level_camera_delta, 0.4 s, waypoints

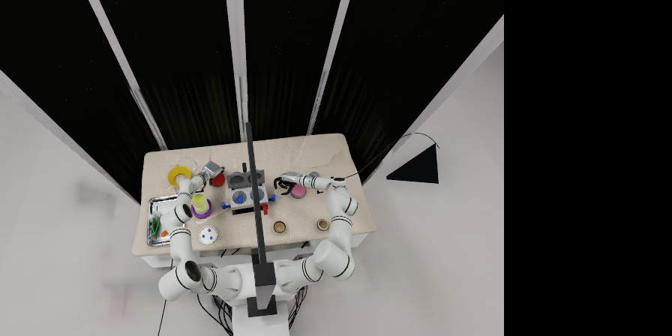R 118 1274 611, -65 55 -53, -64 -2 77, 36, tips -17 87 123, -34 117 149, -43 76 115, -55 77 96, -72 81 90. L -217 1320 711, 17 98 -9, 52 -2 85, 82, tips 14 72 137, 29 139 154, 28 82 89, 43 83 79, 60 85 70. Camera 1340, -2 86 51, 100 2 0

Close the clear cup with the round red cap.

R500500500500500500505t500500500i500499500 L498478491499504501483i500500500
